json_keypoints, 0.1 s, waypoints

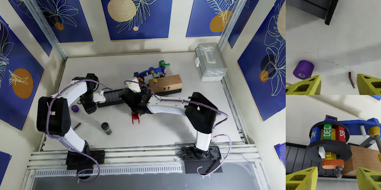R 330 5 171, 89 -5 -46, 13 -92 36, 45. L 268 313 75, -2 27 -96, -83 -54 -14, 40. Camera -196 -23 941, 53 1 -85, -3 -100 -3
{"right": {"points": [223.8, 11.5, 226.0, 326.2, 35.2, 159.6, 334.6, -25.0, 182.9]}, "left": {"points": [270.8, 280.4, 190.8, 243.1, 297.0, 71.4, 293.4, 329.6, 79.6]}}

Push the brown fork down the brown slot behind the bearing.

{"right": {"points": [224.4, 11.1, 227.1, 326.2, 35.2, 160.1, 335.0, -24.3, 183.1]}, "left": {"points": [264.2, 294.7, 187.3, 215.3, 315.2, 75.6, 260.6, 353.6, 78.7]}}
